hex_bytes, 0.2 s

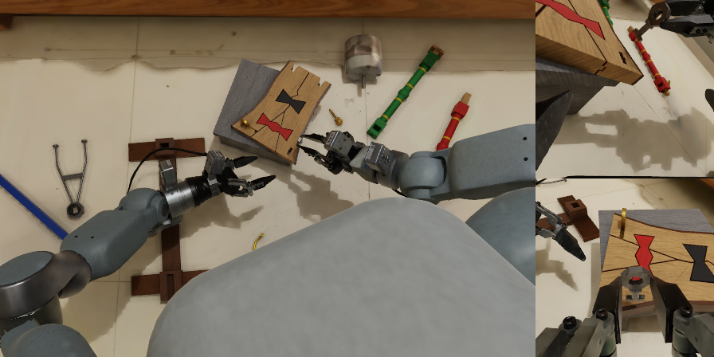R 80 1026 312, -73 54 41, 43 -11 90, 24. L -3 1067 264, 90 21 38, 42 -67 -62, 100. Camera 1203, 0 98 22, 100 0 0

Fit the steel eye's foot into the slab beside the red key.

80C7D88227ED826867FFF800800800800800800011
